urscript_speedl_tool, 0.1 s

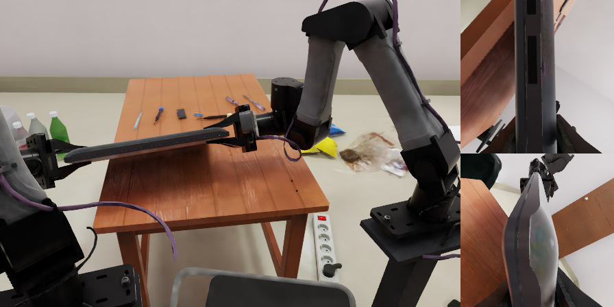R -38 375 663, -95 3 -30, -18 -83 52, 24. L -293 390 596, 70 25 67, -20 -83 52, 24. Camera 465, 1 54 84, 100 -1 0

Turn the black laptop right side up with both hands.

speedl(in_tool([0.051, 0.116, -0.001, 0.05, 0.06, 0.77]), a=5) # right
rq_move(255) # right
speedl(in_tool([-0.060, 0.076, -0.018, 0.38, -0.01, -0.80]), a=5) # left
rq_move(255) # left
